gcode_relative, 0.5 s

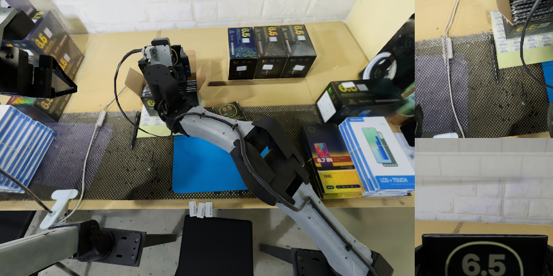R 519 181 194, 98 15 10, 15 -99 1, 91. L 276 342 305, 48 0 -88, -2 -100 -1, 98. Camera 55 -4 547, 46 9 -88, 9 -99 -5

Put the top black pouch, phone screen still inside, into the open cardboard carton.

T1 G91 G1 X-2.5 Y0.6 Z-25.6 A-0.6 B0.5 C0.4 S78.5
